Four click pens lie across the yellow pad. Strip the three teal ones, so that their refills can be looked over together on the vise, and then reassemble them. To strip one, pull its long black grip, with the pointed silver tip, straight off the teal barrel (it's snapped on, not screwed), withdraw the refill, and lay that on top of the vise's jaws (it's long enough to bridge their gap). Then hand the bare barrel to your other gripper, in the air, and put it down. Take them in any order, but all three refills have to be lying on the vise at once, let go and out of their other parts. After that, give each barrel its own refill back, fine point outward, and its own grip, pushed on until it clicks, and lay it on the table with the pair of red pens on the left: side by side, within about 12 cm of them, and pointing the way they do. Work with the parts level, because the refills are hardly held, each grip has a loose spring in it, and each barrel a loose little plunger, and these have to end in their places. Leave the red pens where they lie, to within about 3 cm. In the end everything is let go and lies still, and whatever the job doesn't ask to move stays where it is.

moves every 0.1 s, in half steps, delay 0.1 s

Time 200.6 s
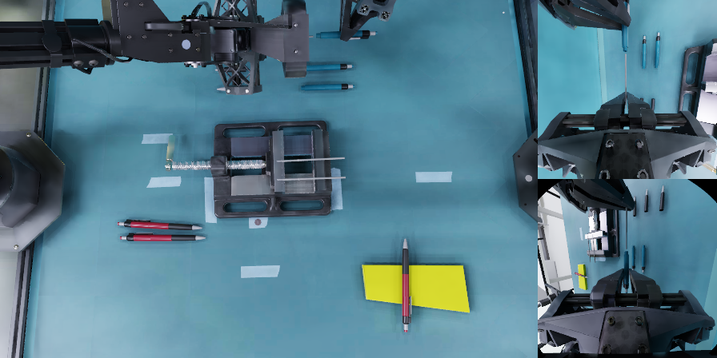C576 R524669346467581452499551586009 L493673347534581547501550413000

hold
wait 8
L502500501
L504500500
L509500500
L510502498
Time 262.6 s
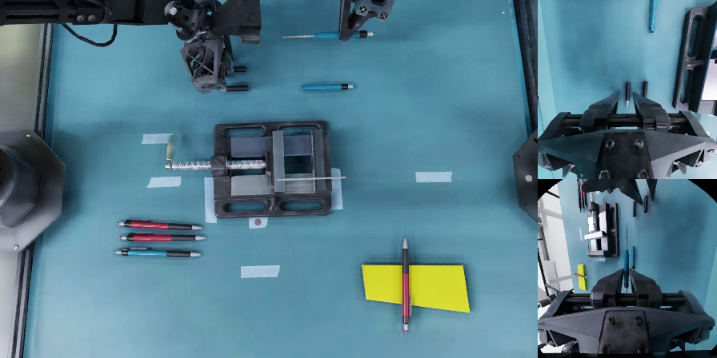C576 R524670346467582452500551586009 L478697347535594502506500400020

L499500497499500502487
L499500497499500502492
L499500497500500500492
L499500497500500500492
L500488496
L500472496
L505440498512502502492
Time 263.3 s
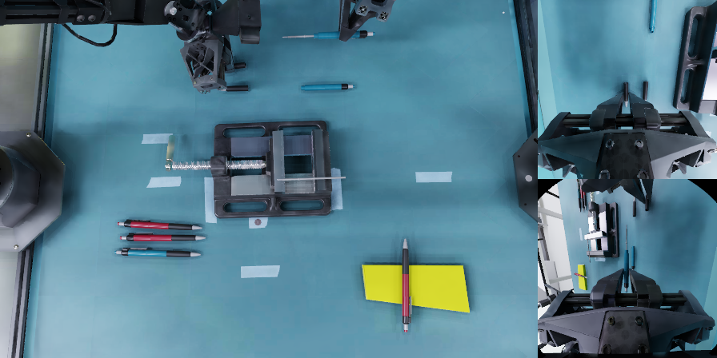C576 R524670346467582452500551586009 L477697347534594501505499400009

L515406501525502499492
L530390500543506500492
L534392500555510499492
L539400502562512498492
L538406504562512498492
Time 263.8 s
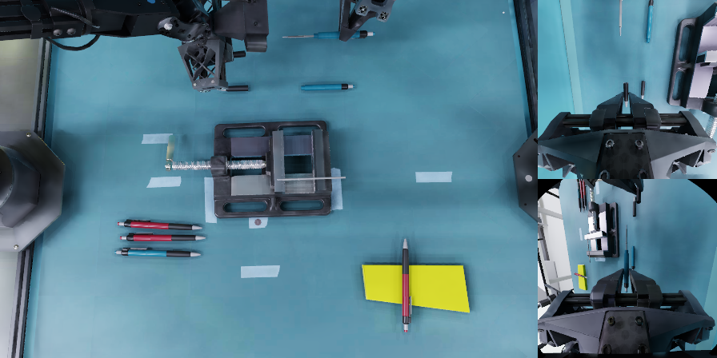C576 R524670346467582452500551586009 L479683346531592523504523403009

L536428505548510498492
L534444504537508499492
L536460505522504498492
L541468508512502495492
L537478506505500494492
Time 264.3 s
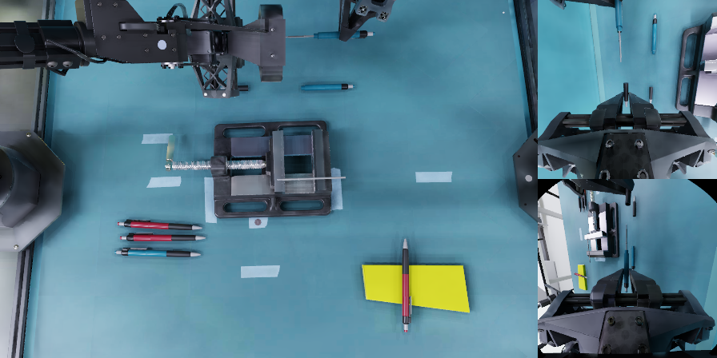C576 R524670346467582452500551586009 L486673346532583545498549413009

L534484504503500495492
L525482504
L519484503
L514482503
L514484503
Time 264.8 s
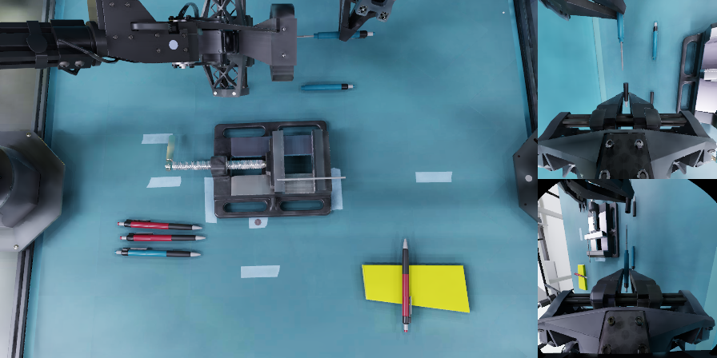C576 R524670346467582452500551586009 L488673346532583546498549413009

L514486503
L514484503
L510486503
L506490501
L502496501
L502496501
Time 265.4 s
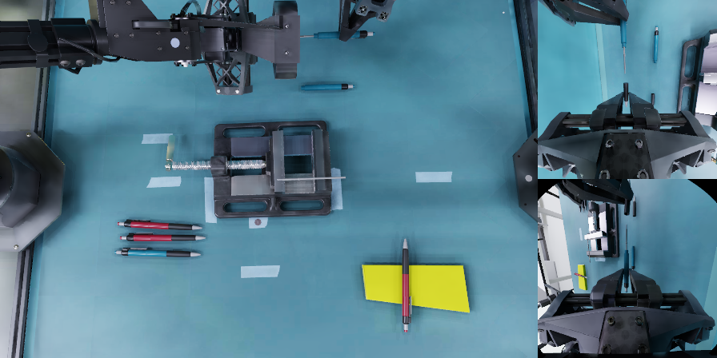C576 R524670346467582452500551586009 L490671346533582546499550413009

L503496499
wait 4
L503498499500498500492
hold
L507498499500496504492
L509500500499494506492
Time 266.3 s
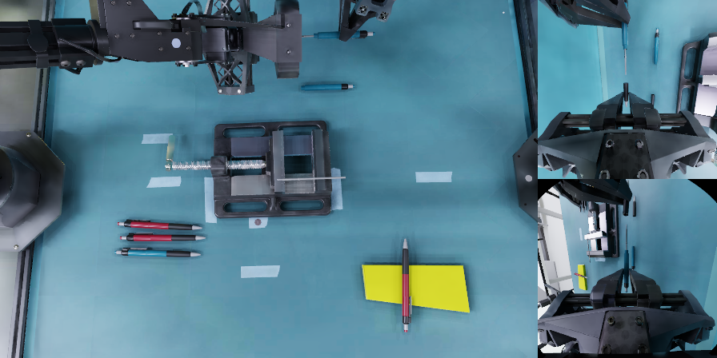C576 R524670346467582452500551586009 L491670346533582547500550413009

L510504498500492509492
L510504498498492508492
L507506499499494506492
L506506501500496504492
L504504500
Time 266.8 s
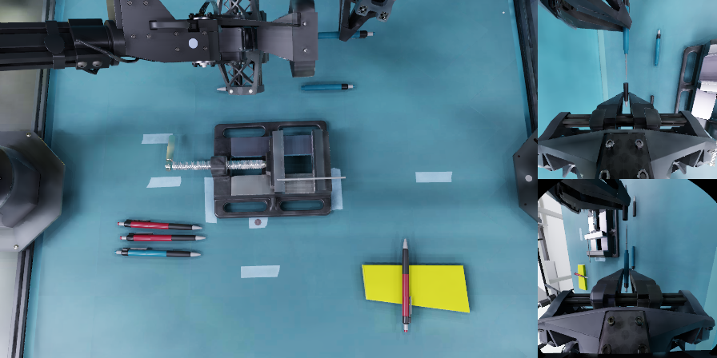C576 R524670346467582452500551586009 L493670346527583548501550413009

L502504501
L500506500
L499506502
L499504502
L497506501
hold
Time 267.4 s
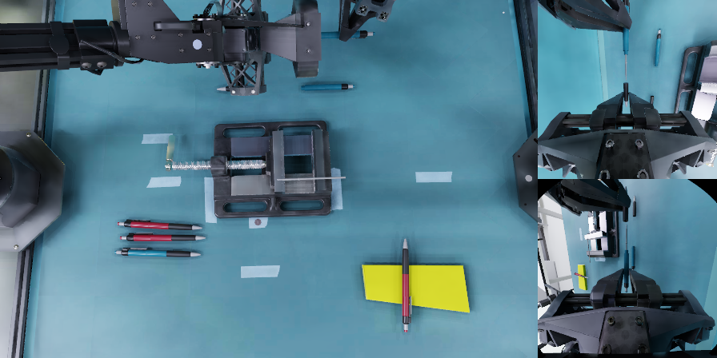C576 R524670346467582452500551586009 L493671346526584548501550413009

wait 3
L500500500
L504500500
L508498502
L511500501
L512500499
L515500497
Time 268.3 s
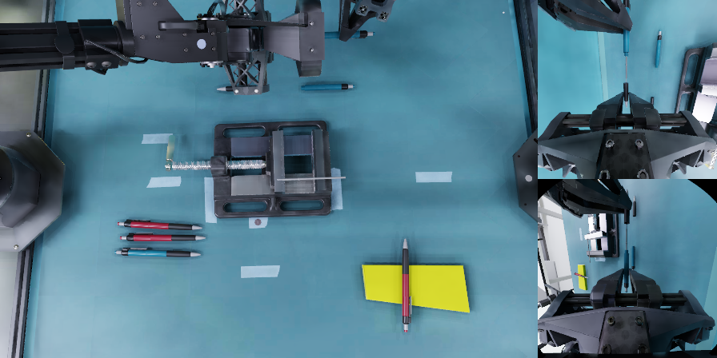C576 R524670346467582452500551586009 L494671347526583549502550413009

L516500495
L517498498
L517498498
L513498497
L514496498
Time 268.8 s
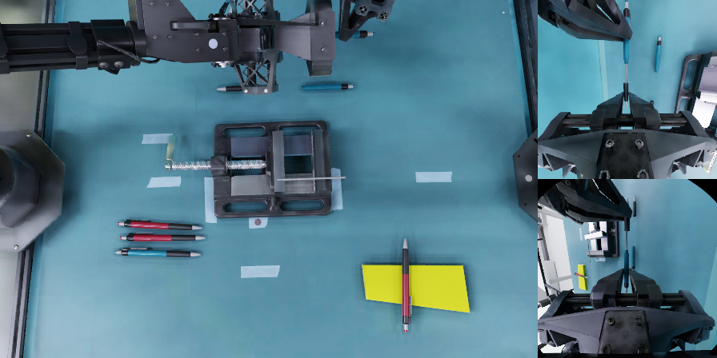C576 R524669346467582452500551586009 L498671347526583549502550413009

L514500498
L514496498
L513498496
L515498497
L513496497
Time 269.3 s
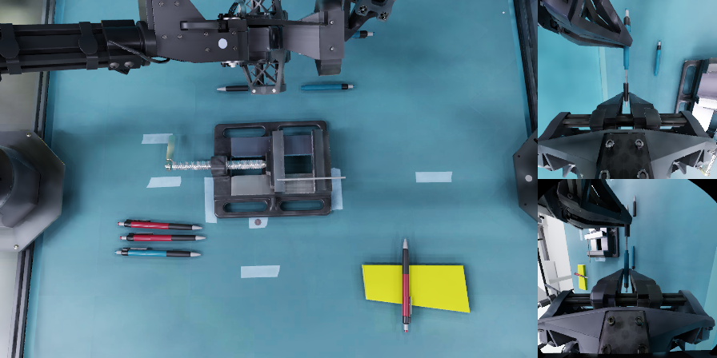C576 R524669346467582452500551586009 L500671347526583549503550413009

L513498496
L514496498
L513498497
L514496498
L515498497
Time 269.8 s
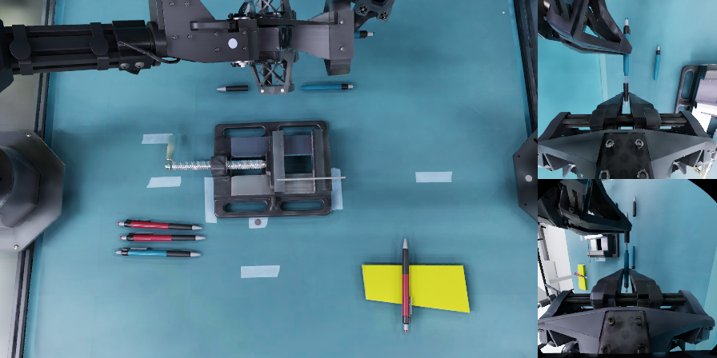C576 R524669346467582452500551586009 L503671347526583549503550413009

L513498497
L506498497
hold
L503496499
hold
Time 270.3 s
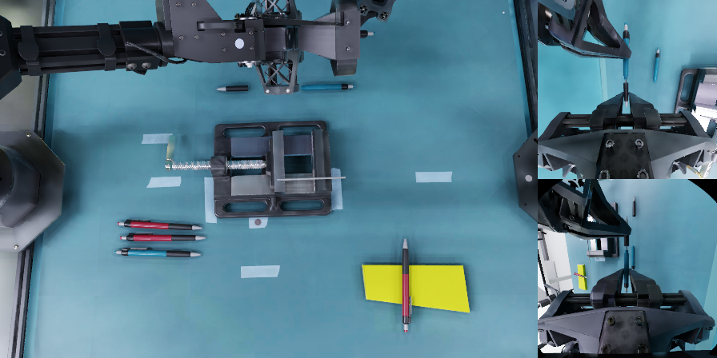C576 R524670346467582452500550586009 L505671346526583549502550413009

hold
hold
hold
hold
hold
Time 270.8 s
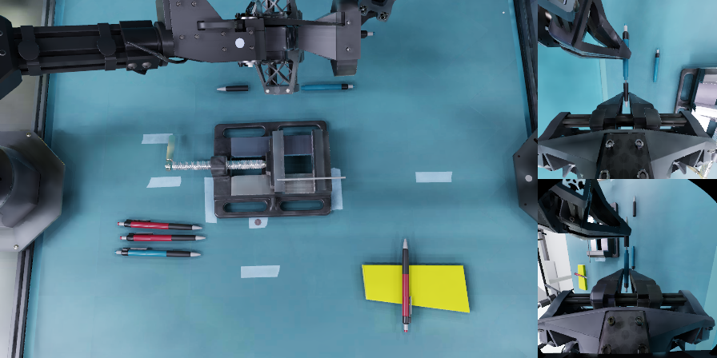C576 R524669346467581452500551586009 L505671346526584548502550413009

hold
L503500499
L505498498
L509498500
L512500499
L516500499
L519500498
L524498497
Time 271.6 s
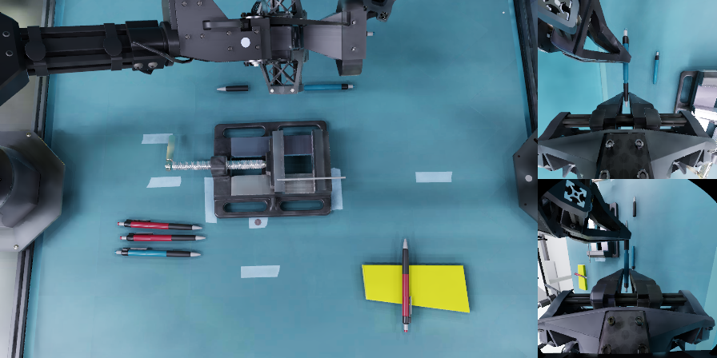C576 R524670346468582452500551586009 L507671347525584548502550413009

L526498498
R495500497 L527498496
R494498495 L531498493
R490498493 L527494491
R489496490 L521496490
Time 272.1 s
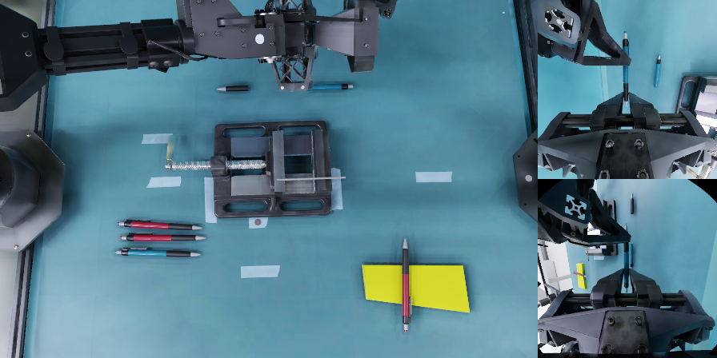C576 R526670347468582453500550587009 L510671348524584549502550413009

R488498489 L516496490
R488496489 L514496489
R488496489 L506494488
R488496489 L498496490
R487496491 L495496488
R488496489 L489496490
